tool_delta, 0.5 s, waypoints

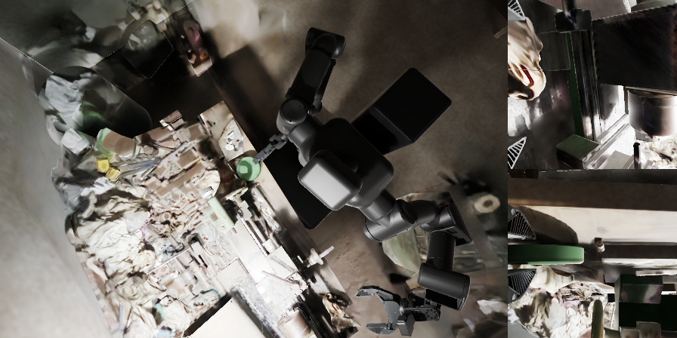R 7 1250 202, -71 33 -62, -28 -94 -18, 33. L 362 1062 -371, -77 58 -26, -33 -2 94, 108. Camera 1292, 0 99 13, 100 0 0

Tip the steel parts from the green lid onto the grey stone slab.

R500489490500500502511
